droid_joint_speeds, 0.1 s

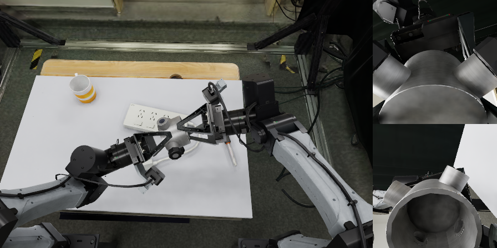R joints 20 84 65 -23 -72 40, 264 -45 275, -11 97 -20, 19 -18 -97, 98. L joints -39 86 26 75 30 104, 252 1 261, 34 -91 23, 43 -7 -90, 72. Camera 15 -43 832, 43 0 -90, 3 -100 1

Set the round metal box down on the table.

[0.07, -0.01, -0.07, 0.18, 0.05, 0.14, 0.00, 0.00, 0.00, 0.00, 0.00, 0.00, 0.00, 0.44]
